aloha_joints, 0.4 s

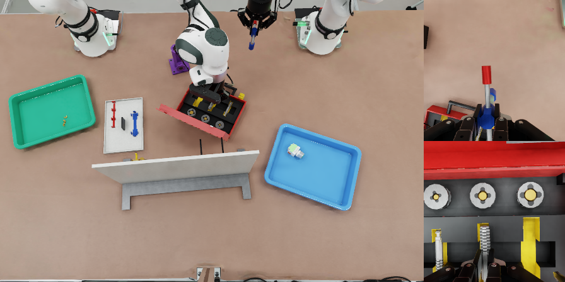R joints 74 34 -14 -108 3 143 87, 313 29 34, 9 -4 -100, -43 -90 0, 13. L joints -39 -33 -27 -151 -17 120 136, 147 180 252, 0 0 -100, 18 98 0, 21. Camera 850 35 1043, -33 -1 -94, 0 100 -1
[-0.682, -0.569, -0.479, -2.629, -0.299, 2.093, 2.382, 0.23, 1.295, 0.600, -0.242, -1.885, 0.052, 2.492, 1.517, 0.14]

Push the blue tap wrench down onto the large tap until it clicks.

[-0.682, -0.569, -0.479, -2.629, -0.299, 2.093, 2.382, 0.00, 1.195, 0.635, -0.162, -1.845, 0.150, 2.484, 1.409, 0.00]
